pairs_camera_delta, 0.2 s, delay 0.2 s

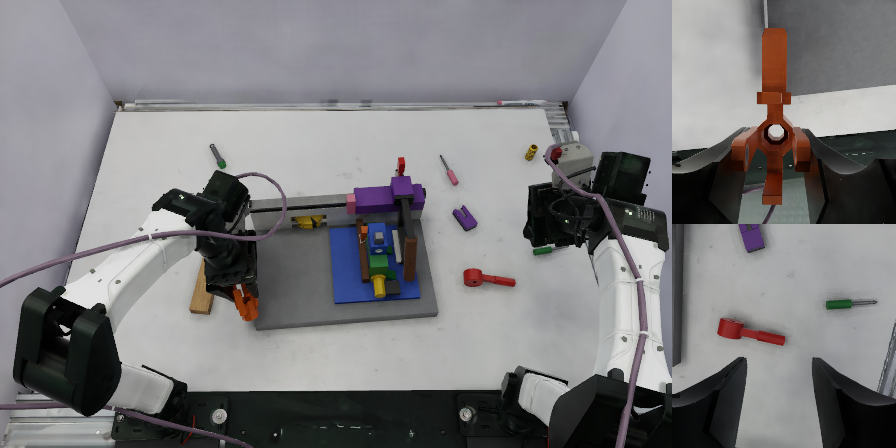R 359 7 869, -12 -15 98, 98 -16 10, 49. L -169 122 914, 18 44 88, 98 -17 -11, 40. Camera 954, 0 -52 -86

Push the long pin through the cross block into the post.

R: position x=+0 y=+0 z=+0 rotation rx=+0.1 ry=+0.0 rz=+0.0 grip=+1 | L: position x=+37 y=-33 z=+2 rotation rx=+8.2 ry=+19.2 rz=+13.5 grip=-40
